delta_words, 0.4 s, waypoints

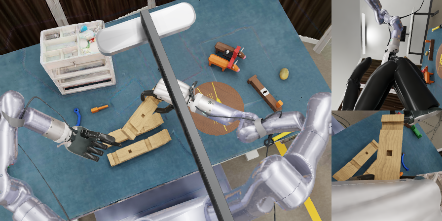R -48 1040 411, -66 68 -30, -73 -52 44, 45, tips -16 93 120, -32 126 144, -31 74 86, -43 74 67, -58 71 57. L -146 1000 277, 97 -20 16, 20 98 1, 52, tips 24 89 126, 45 129 145, 34 77 77, 47 83 63, 62 81 51. Camera 1262, 0 94 35, 100 0 0

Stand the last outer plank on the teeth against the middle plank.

R left 34 down 72 away 25 tipnear 17 cw 10 tipright 17 close 45t500499501i500501500m500500500 L right 0 open 6t500500500i500500500
